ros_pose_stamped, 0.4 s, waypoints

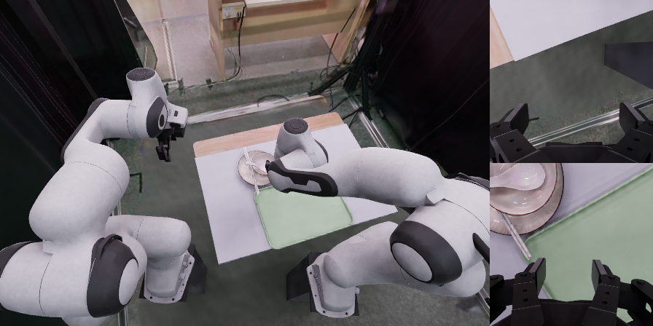R 306 -94 192, 1 -1 -100, -17 -99 1, 45. L 319 312 318, -4 -2 -100, -100 -2 4, 85. Camera -183 33 1122, 50 2 -86, 7 -100 2
right_pose: {position: {x: 0.3061, y: -0.0945, z: 0.1918}, orientation: {x: 0.996, y: -0.086, z: 0.005, w: 0.005}}
right_gripper: {position: 0.0449}
left_pose: {position: {x: 0.3185, y: 0.3123, z: 0.3183}, orientation: {x: 0.713, y: -0.701, z: -0.005, w: 0.021}}
left_gripper: {position: 0.0849}

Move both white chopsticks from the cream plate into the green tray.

right_pose: {position: {x: 0.3019, y: -0.0059, z: 0.1317}, orientation: {x: 0.983, y: 0.183, z: 0.001, w: 0.000}}
